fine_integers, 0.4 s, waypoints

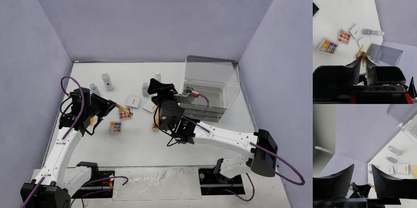R 298 -3 352, 100 -2 3, 2 -44 -90, 57. L 296 206 206, 76 -28 -58, 42 -47 77, 13. Camera -156 15 940, 52 -2 -85, -2 -100 1
29752,-281,35192,-15011,9560,-15672,5667,29575,20562,20579,20866,10316,8230,1273

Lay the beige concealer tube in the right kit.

29928,5154,29622,-12057,12444,-12951,5610,32221,18512,27498,14680,12197,11513,634
